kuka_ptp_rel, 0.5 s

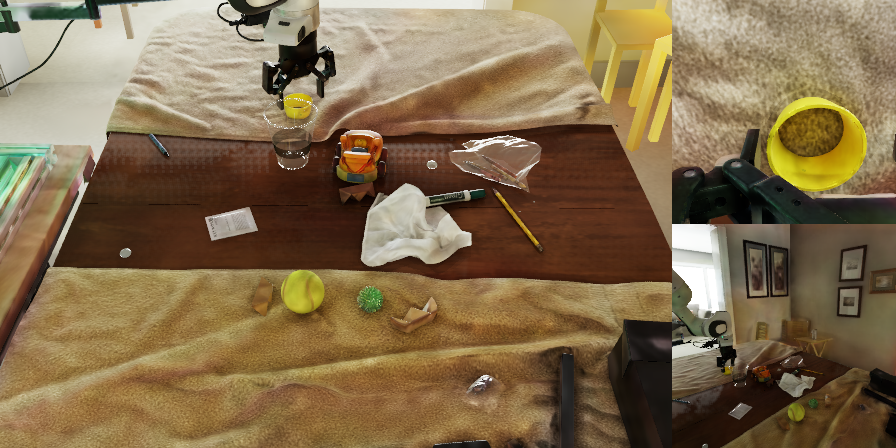R joints 57 49 -19 -93 22 139 88, 526 444 32, 1 1 -100, 86 50 2, 86. Camera 661 -840 834, -4 75 -66, 100 5 0

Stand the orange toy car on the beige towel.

PTP_REL {A1 -10.07, A2 -11.01, A3 -1.28, A4 -7.70, A5 9.18, A6 -0.72, A7 -2.73}
GRIP(86.1)
